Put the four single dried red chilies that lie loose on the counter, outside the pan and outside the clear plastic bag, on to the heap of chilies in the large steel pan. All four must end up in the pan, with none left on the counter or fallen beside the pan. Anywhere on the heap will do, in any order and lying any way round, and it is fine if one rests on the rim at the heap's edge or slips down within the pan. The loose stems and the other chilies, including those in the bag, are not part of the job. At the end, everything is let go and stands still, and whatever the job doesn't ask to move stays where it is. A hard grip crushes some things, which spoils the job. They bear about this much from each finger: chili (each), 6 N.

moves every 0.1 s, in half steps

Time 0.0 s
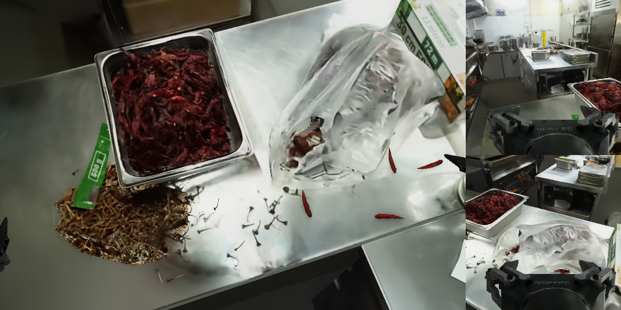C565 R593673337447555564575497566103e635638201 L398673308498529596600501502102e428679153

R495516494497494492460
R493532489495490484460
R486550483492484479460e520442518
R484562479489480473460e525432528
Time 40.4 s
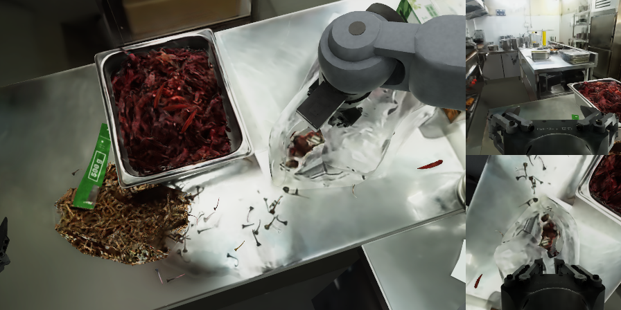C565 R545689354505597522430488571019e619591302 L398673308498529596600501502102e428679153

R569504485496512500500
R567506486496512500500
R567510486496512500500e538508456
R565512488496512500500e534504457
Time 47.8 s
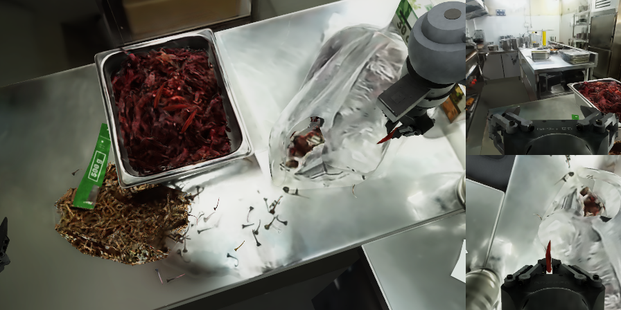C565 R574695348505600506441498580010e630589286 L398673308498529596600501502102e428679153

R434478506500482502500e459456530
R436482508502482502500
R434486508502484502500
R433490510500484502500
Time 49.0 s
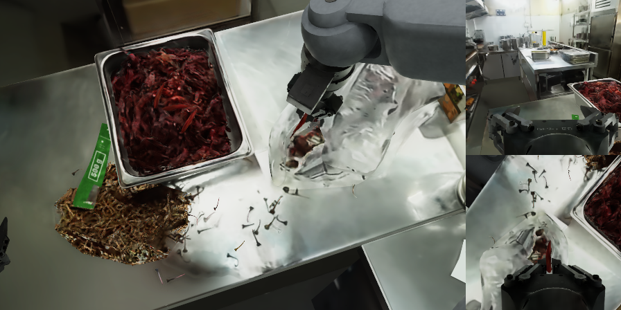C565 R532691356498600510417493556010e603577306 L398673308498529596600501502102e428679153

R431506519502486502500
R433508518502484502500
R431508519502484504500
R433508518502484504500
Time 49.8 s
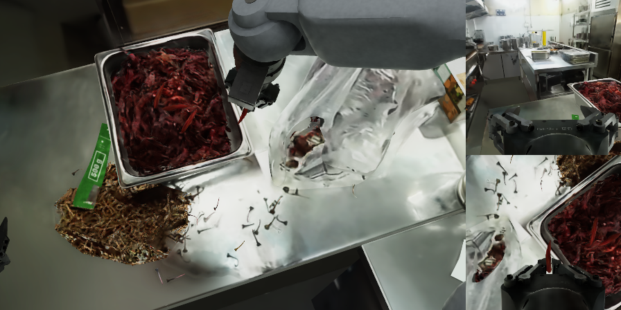C565 R505695363492599512407488536010e583580317 L398673308498529596600501502102e428679153

R431508519502484502500
R431508519504484502500
R432508521504486502500
R431510519502486502500
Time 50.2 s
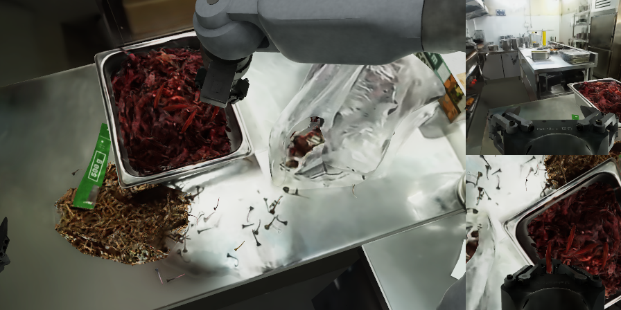C565 R491696367490599513404487525010e572582321 L398673308498529596600501502102e428679153

R429508519504484504500
R431508519504484504500
R459506510502492502500
R463506510502494500500e479526512
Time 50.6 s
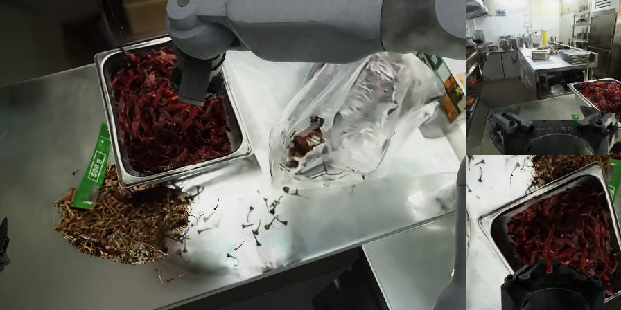C565 R480698370488598515402485516010e564585324 L398673308498529596600501502102e428679153

R459506512502492500500e477532514
R452506507500490502500
R474502506
R478504506502496502500
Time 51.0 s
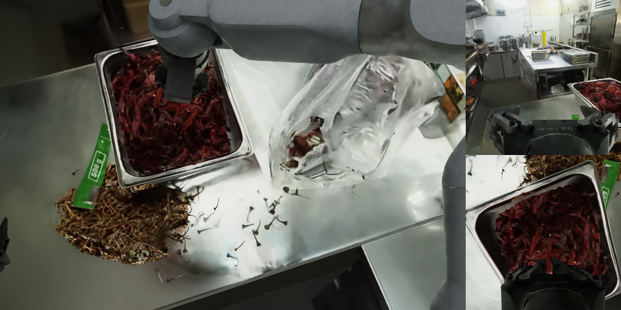C565 R474699372486598515402485511010e560590325 L398673308498529596600501502102e428679153

R478508506
R478508502500494500500e493528511
R480504502e499530510
R482504500500498502500
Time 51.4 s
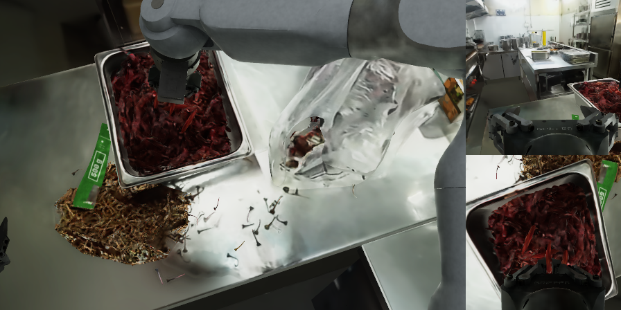C565 R470700373486598515401485508010e558593327 L398673308498529596600501502102e428679153

R486504503
R486504501500498502500
R488504501
R488504503500496500500e501522506
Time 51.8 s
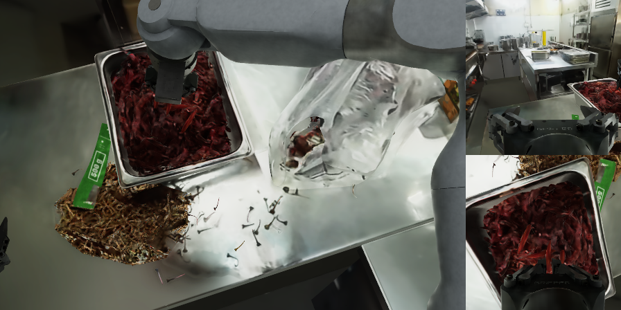C565 R468701373485598516401484506010e557595327 L398673308498529596600501502102e428679153

R490502501e503524508
R492502497
hold
hold
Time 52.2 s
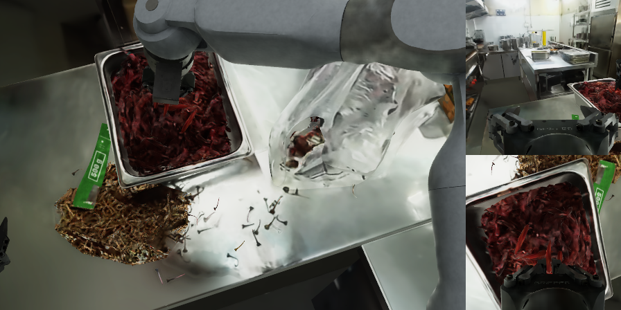C565 R467701373485598515401484505010e558597328 L398673308498529596600501502102e428679153

hold
R500500502500500500510
R500500502500500500510
R500500500500500500508
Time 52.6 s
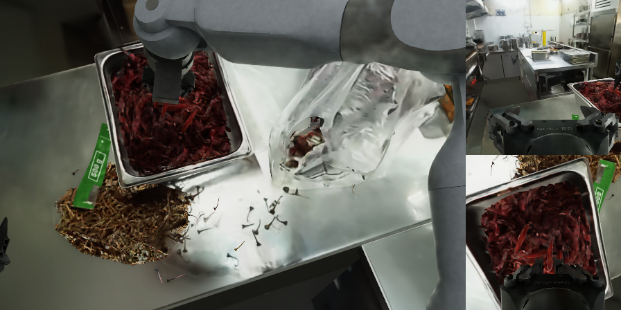C565 R467701373485598515401484506018e558597328 L398673308498529596600501502102e428679153

hold
hold
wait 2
R502482498
R502464496
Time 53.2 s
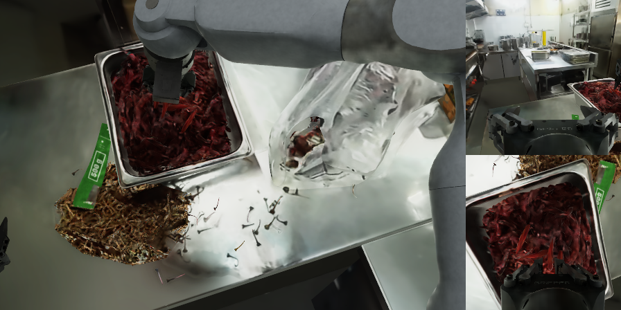C565 R468699373486598515401485506019e558597328 L398673308498529596600501502102e428679153

R502440496502500502525
R504430496502500502525
R504426496500500502517e522480494
R503428494500500500505e518484494
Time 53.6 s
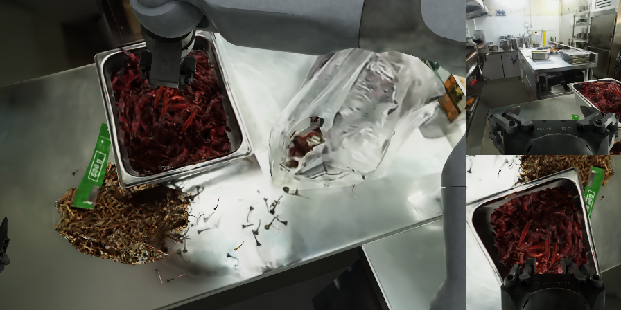C565 R469686372486598516401484506044e561592326 L398673308498529596600501502102e428679153

R500456496
R496484498
hold
hold
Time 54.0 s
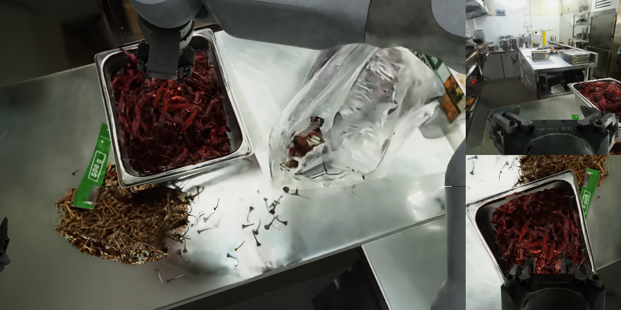C565 R469682372485598516401484506044e562591326 L398673308498529596600501502102e428679153

hold
hold
hold
hold
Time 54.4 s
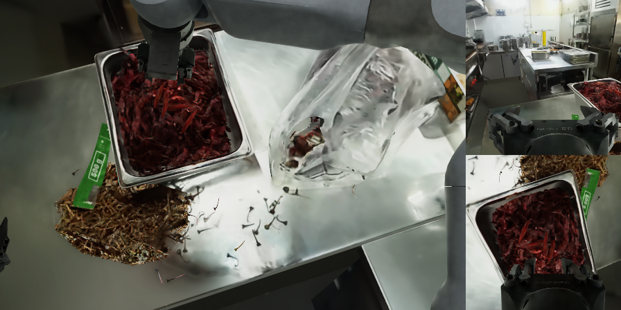C565 R469682372485598516401484506044e562591326 L398673308498529596600501502102e428679153

hold
hold
hold
hold
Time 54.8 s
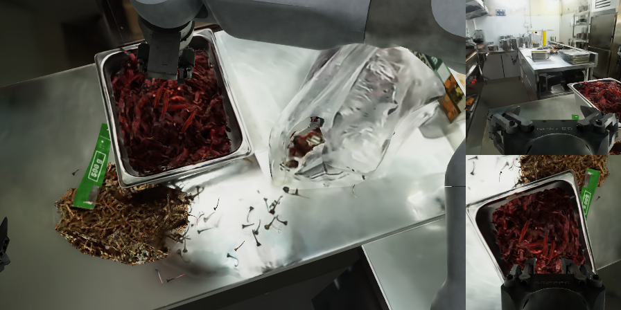C565 R469682372485598516401484506044e562591326 L398673308498529596600501502102e428679153

hold
hold
hold
hold
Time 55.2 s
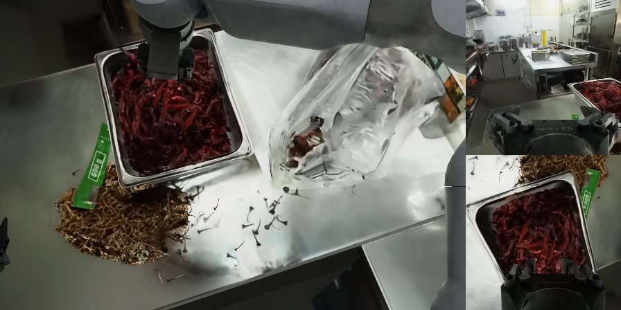C565 R469682372485598516401484506044e562591326 L398673308498529596600501502102e428679153

done
